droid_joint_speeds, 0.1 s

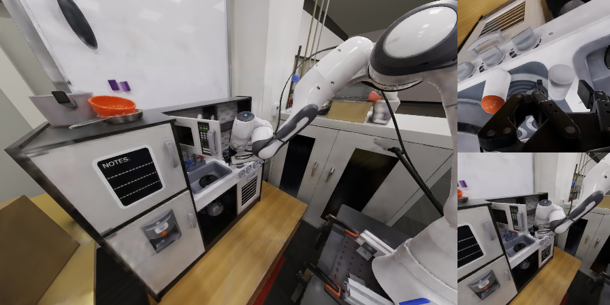R joints -29 34 32 -111 -61 152 71, 699 12 35, 39 -16 -91, 43 90 3, 52. Camera 227 451 464, 67 -57 -48, -67 -74 -4

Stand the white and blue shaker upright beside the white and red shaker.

[-0.19, 0.41, 0.39, 0.61, 0.70, -0.88, -0.75, 0.43]
